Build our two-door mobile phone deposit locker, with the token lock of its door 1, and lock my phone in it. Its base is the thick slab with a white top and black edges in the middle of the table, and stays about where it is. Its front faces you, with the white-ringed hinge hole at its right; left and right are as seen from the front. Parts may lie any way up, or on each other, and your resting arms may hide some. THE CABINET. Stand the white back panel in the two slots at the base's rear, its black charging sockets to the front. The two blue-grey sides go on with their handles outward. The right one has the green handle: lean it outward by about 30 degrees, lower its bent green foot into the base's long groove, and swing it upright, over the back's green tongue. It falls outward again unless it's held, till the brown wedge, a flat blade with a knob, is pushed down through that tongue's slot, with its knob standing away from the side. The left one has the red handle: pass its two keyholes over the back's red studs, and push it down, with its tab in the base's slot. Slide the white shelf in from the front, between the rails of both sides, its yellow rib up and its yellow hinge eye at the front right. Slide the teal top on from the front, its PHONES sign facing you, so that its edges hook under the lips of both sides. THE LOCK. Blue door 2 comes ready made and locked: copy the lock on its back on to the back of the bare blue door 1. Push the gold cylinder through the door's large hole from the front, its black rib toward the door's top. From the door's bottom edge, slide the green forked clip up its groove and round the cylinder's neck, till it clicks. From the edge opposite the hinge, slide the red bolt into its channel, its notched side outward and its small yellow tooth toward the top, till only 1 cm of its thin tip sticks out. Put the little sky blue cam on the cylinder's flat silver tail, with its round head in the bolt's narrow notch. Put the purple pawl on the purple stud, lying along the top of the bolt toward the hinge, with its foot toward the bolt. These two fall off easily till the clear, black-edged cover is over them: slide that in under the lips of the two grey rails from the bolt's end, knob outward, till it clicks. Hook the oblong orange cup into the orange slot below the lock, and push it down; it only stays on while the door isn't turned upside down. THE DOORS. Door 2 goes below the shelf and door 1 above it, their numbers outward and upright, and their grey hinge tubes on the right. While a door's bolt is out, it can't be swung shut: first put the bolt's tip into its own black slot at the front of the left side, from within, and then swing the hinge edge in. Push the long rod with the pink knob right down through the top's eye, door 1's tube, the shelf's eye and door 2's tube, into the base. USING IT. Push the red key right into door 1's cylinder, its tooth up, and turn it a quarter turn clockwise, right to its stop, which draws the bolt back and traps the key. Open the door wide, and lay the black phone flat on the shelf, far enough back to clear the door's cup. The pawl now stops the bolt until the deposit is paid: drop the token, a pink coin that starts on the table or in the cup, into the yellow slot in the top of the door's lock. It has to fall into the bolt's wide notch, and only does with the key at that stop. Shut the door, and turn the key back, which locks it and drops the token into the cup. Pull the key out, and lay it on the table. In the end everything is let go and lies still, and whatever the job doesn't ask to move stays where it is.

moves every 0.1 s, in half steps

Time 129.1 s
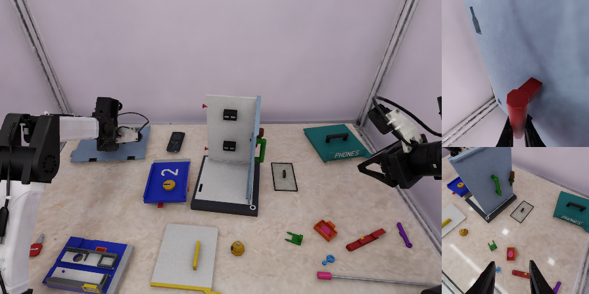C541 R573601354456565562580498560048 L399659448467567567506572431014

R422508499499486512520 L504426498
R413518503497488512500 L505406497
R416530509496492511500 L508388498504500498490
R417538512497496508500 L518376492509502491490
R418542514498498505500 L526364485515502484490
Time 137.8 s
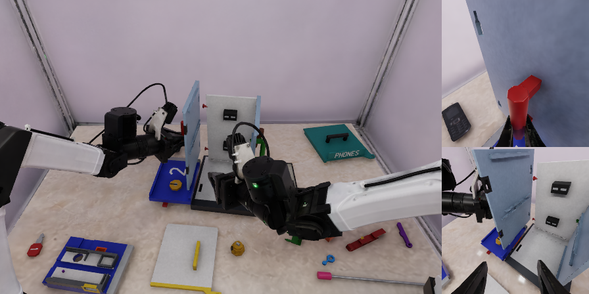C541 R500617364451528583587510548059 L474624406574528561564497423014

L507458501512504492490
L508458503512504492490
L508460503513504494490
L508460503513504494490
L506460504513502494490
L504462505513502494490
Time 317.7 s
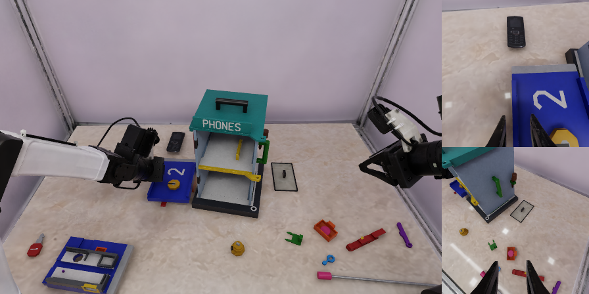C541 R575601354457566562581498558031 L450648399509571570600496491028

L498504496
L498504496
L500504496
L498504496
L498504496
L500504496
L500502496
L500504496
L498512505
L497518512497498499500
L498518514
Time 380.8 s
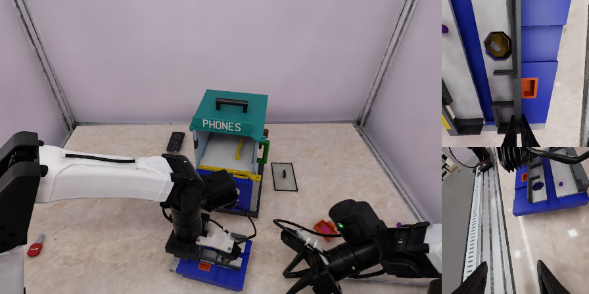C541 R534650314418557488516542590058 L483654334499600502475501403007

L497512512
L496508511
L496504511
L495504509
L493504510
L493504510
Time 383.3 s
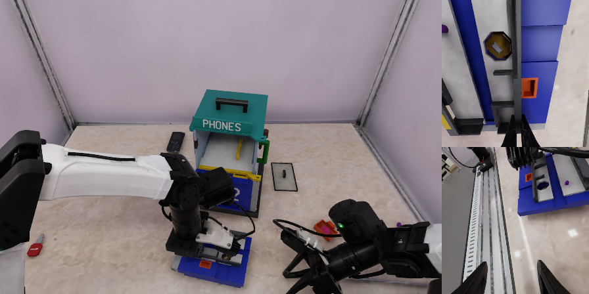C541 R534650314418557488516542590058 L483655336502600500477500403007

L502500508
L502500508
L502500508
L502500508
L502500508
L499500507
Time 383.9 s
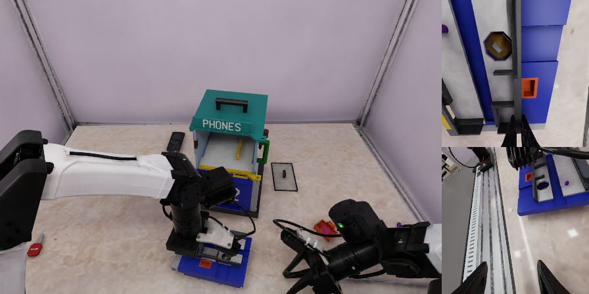C541 R534650314418557488516542590058 L484655336501600499477500403007

L498502505
L498502505
L498502505
L498502505
L498502505
L500502504
L499502503
L499502503
hold
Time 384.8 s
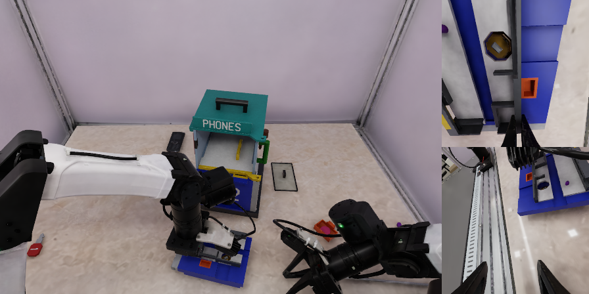C541 R534650314418557488516542590058 L484655337501600500476500403007

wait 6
L499494498
L499488498
L497490499
L499490498
L498490501
L499490503
L498490505499500503494
L499490507
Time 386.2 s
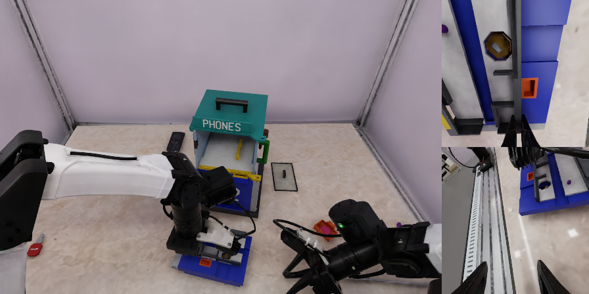C541 R534650314418557488516542590058 L484655337500600501476501403007

L499490507
L498490505
L497490504
L498490505
L498490505
L500490504
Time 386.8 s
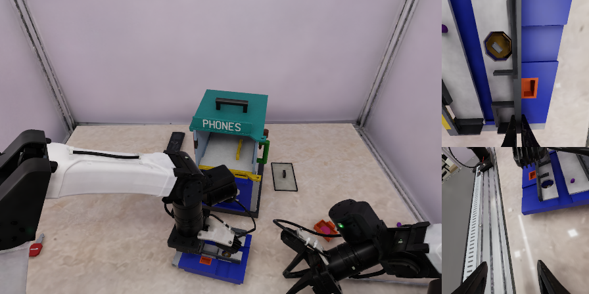C541 R534650314418557488516542590058 L484655339499600502477502403007

L500492500
L502492495
L503492492
L503492492
L505492491
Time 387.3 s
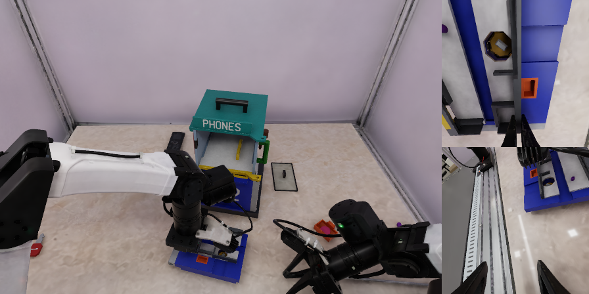C541 R534650314418557488516542590058 L481655339495600502478501403007

L514488491498502492494
L517488494499502489494
L518488496499502489494
L518488496499502489494
L516488497499502489494
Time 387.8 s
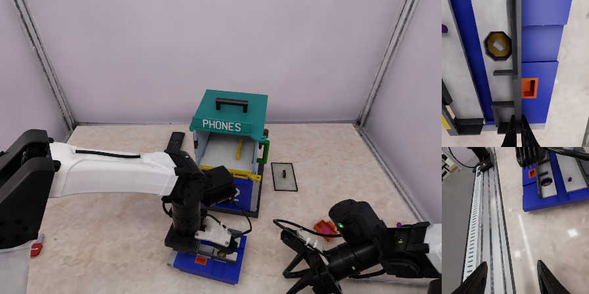C541 R534650314418557488516542590058 L481655339495600501477500403007

L514490498500502491494
L511490499501502493494
L506490499
L503492501
L500496500
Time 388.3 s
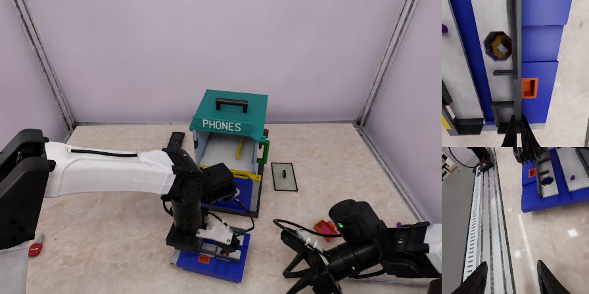C541 R534650314418557488516542590058 L483654339499600501477501403007

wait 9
L496504500
L492504502
L492506502
L493504499
L495504498
L495504498
L495504498
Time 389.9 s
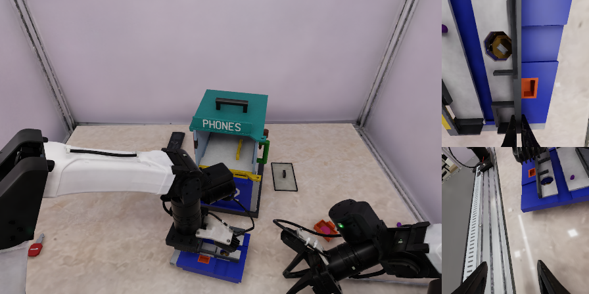C541 R534650314418557488516542590058 L483654339499600501477501403007

L495504498
L496502500
hold
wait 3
L499494503
L498492505
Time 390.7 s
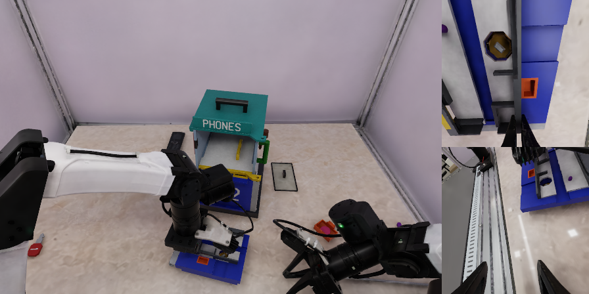C541 R534650314418557488516542590058 L482654338499600501476501403007

L498494505
L498494505
L498496505
L498496505
L498496505
L498496505
L497496504
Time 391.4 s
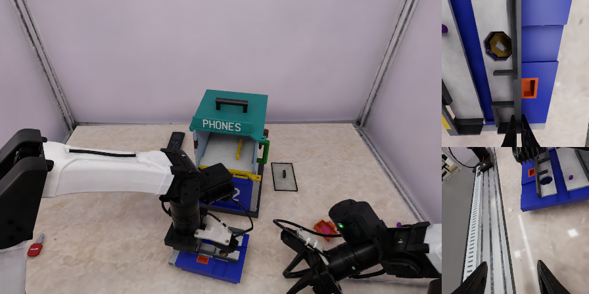C541 R534650314418557488516542590058 L482654339499600501476501403007

L499496503
L500496500
L500496500
L503496501
L503496501
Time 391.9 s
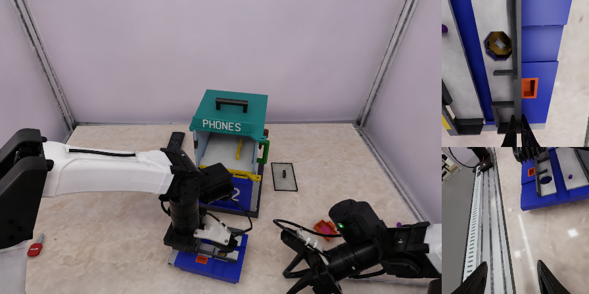C541 R534650314418557488516542590058 L481654339498600501476500403007

L504496503
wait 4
L500504500
L501508502
L499512503
L499516503
L499514503
L499514503
L499514503
L499514503
L498514501
L500514500
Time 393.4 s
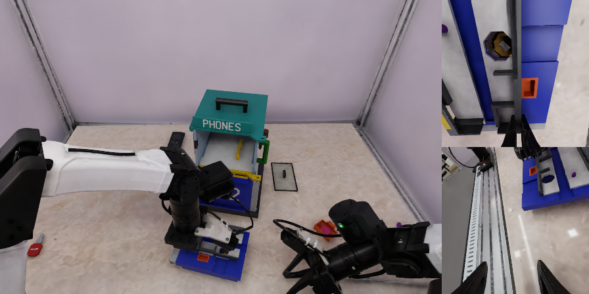C541 R534650314418557488516542590058 L482653339500600502476502403007

L497514499
L494514496
L494512496
L494510496
L497506499
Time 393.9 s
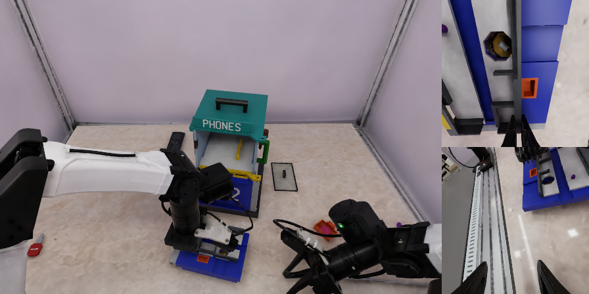C541 R534650314418557488516542590058 L482655339499600502476501403007

L497506499
L497504499
L497504499
L497504499
L499504498
L499504498
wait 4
L499502498
L499504498
L499508498
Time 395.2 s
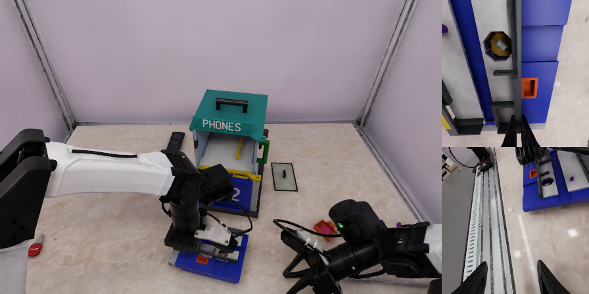C541 R534650314418557488516542590058 L482655339498600501476501403007

L501510497
L502512499
L504514500
L504514500
L504516500
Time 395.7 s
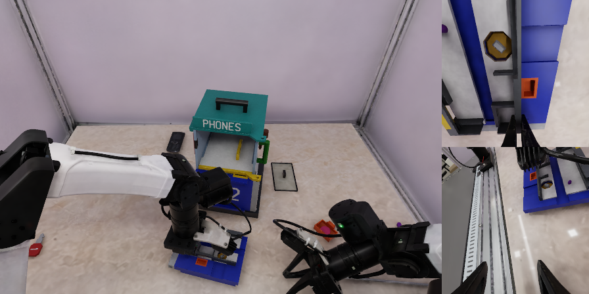C541 R534650314418557488516542590058 L481658339498600501476500403007

L504512500
L505506502
L505504502
L504502500
L504502500
L504502500
L504502500
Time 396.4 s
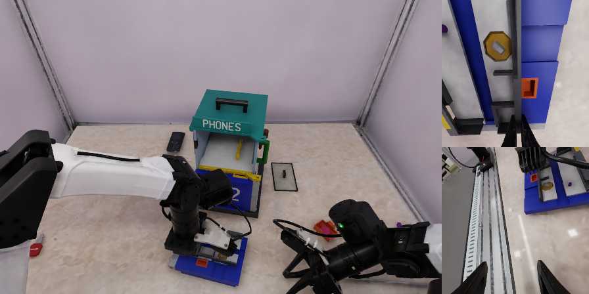C541 R534650314418557488516542590058 L481658339498600501476501403007

hold
hold
hold
L502502499500500500514
L500502500500498500508
L500500500500500500507
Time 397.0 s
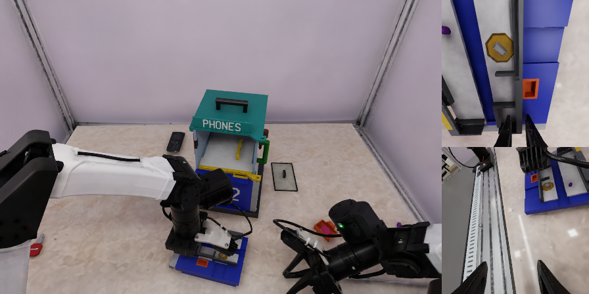C541 R534650314418557488516542590058 L482659339499600502476501403016

hold
L496500497
L496500497
L496500497
L496500497
L496500497
L496500497
L497500499
hold
R495492518506500495475 L497492499
R491484533515500491475 L499482498
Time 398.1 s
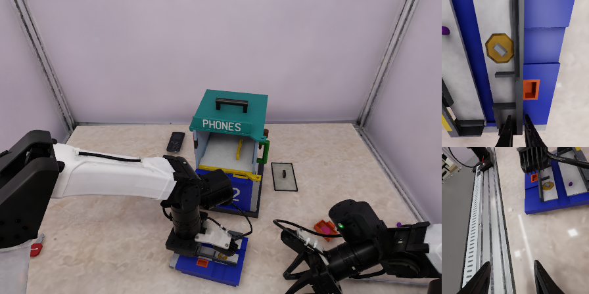C541 R534650314419557488516541590043 L482659339499600501476501403015

R491480555525498477483 L500468500
R489476576531498468500 L504454503
R501492583530498455500 L506430504504498494500
R519514579526498446500 L507410506505496491500
R537530569519498438500 L494412496505482487500
